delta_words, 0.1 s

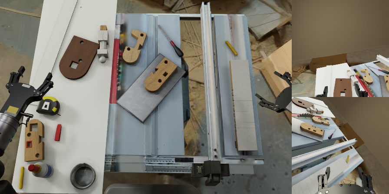R 346 736 285, -51 43 75, 58 -48 66, 70. L -294 685 300, 25 25 94, 96 2 -26, 70. Camera 909, 0 95 33, 100 0 0

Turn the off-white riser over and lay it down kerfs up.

R left 1 down 7 near 1 ccw 6 tipright 7
